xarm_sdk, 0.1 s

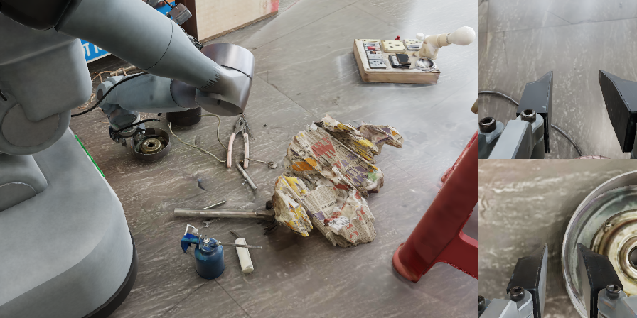R 192 154 32, 14 40 -91, 94 -34 0, 21. L 479 216 212, 77 -4 -64, -5 -100 0, 31. Camera -138 -844 1008, 40 57 -72, 81 -58 -1
right.set_servo_cartesian([192.2, 154.4, 32.2, -179.8, -24.9, 70.2])
right.set_gripper_position(178)
left.set_servo_cartesian([478.8, 215.5, 211.9, 179.8, -50.0, -2.7])
left.set_gripper_position(257)

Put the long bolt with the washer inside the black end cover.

right.set_servo_cartesian([190.6, 149.6, 46.1, -179.9, -24.8, 70.2])
right.set_gripper_position(187)
left.set_servo_cartesian([478.8, 215.5, 211.9, 179.9, -50.1, -2.8])
left.set_gripper_position(252)
